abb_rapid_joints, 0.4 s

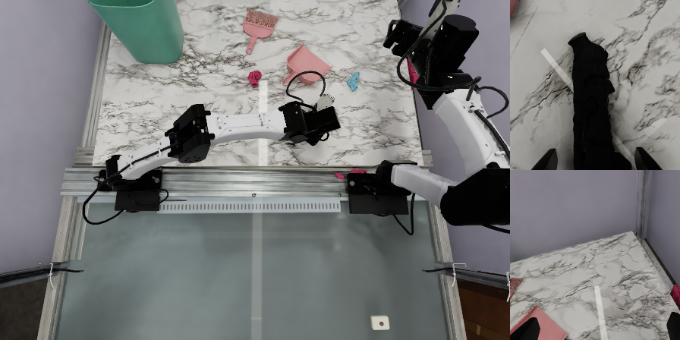R joints 2 62 45 -4 3 14, 374 -402 252, 93 -3 -36, -11 -97 -22, 94. L joints -78 151 134 -46 -20 -34, 192 -182 33, 44 -34 -83, -63 -78 -1, 59. Camera -150 2 812, 23 0 -97, 1 -100 1
T_ROB_R: MoveAbsJ [2.2,62.4,45.1,-4.5,3.0,14.4], vmax, fine, tool0;
T_ROB_R: g_MoveTo 94.2;
T_ROB_L: MoveAbsJ [-77.9,150.8,134.3,-46.2,-20.1,-33.7], vmax, fine, tool0;
T_ROB_L: g_MoveTo 58.6;

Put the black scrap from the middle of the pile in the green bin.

T_ROB_L: MoveAbsJ [-76.4,156.6,141.6,-46.0,-18.2,-31.0], vmax, fine, tool0;
T_ROB_L: g_MoveTo 53.2;
